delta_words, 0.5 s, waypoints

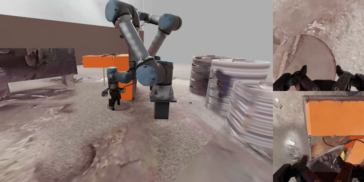R -168 -108 1566, -47 88 2, -5 -1 -100, 88. L -165 448 979, 3 100 8, -34 9 -94, 88. Camera 453, 0 30 95, 100 0 0

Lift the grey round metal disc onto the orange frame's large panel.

L right 2 up 4 near 6 tipaway 2 ccw 14
